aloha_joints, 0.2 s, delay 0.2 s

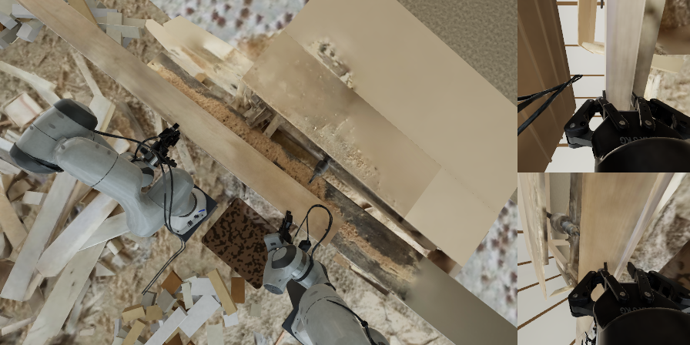R joints 69 10 0 -153 -113 144 69, 231 -4 47, 66 23 -71, -68 -22 -70, 50. L joints 89 44 5 -145 -87 87 101, 240 669 26, 100 0 0, 0 0 -100, 53. Camera 196 127 1094, 11 9 -99, 63 -78 0
[1.560, 0.774, 0.081, -2.533, -1.510, 1.523, 1.758, 0.61, 1.196, 0.166, 0.000, -2.674, -1.970, 2.519, 1.198, 0.57]

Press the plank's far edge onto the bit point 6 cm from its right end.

[1.572, 0.772, 0.086, -2.508, -1.524, 1.517, 1.725, 0.85, 1.217, 0.223, 0.017, -2.667, -2.011, 2.424, 1.271, 0.74]
